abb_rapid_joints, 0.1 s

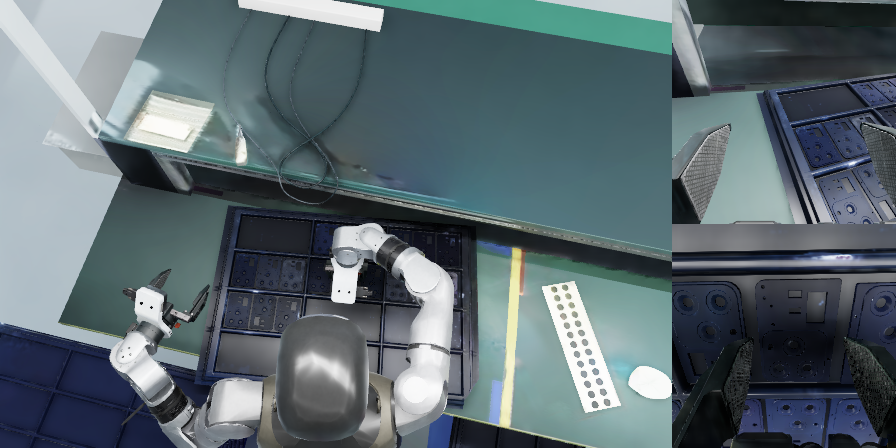R joints -91 -27 94 33 -4 -37 65, 277 -37 31, -10 1 -100, 10 99 0, 55. L joints 5 26 60 -33 -16 51 -72, 230 276 160, 88 -38 -27, -38 -92 6, 82. Camera -26 -8 1079, 38 0 -93, 0 -100 1
T_ROB_R: MoveAbsJ [-90.6,-27.1,93.7,33.2,-3.9,-37.0,65.1], vmax, fine, tool0;
T_ROB_R: g_MoveTo 55.4;
T_ROB_L: MoveAbsJ [4.6,26.3,59.6,-32.5,-16.1,51.0,-71.8], vmax, fine, tool0;
T_ROB_L: g_MoveTo 82.2;

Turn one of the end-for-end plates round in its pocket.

T_ROB_R: MoveAbsJ [-90.4,-26.8,93.9,33.7,-4.5,-37.0,64.8], vmax, fine, tool0;
T_ROB_R: g_MoveTo 55.5;
